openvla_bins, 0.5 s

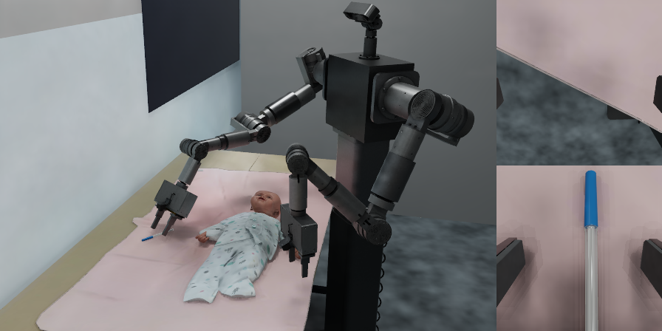R -302 215 1859, -45 89 -10, -66 -26 71, 61. L 139 276 1509, 3 94 34, -32 -32 89, 80. Camera 870, 0 -94 -34

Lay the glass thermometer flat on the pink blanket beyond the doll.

156 65 128 129 127 128 255 128 128 128 128 128 128 255
